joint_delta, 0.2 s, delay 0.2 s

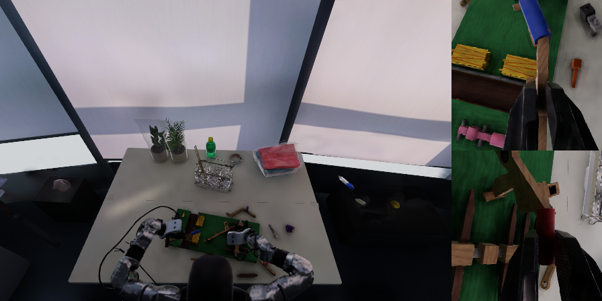R joints -56 -72 67 -30 17 30 13, 321 -85 97, 62 48 -62, 71 1 71, 13. L joints -36 71 -26 1 -31 17 -76, 270 145 118, 7 -74 -67, -100 -8 -2, 8. Camera -104 -17 1073, 69 -1 -73, 2 -100 3

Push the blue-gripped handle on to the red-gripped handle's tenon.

R500500500500500500500487 L337371428523541674565492
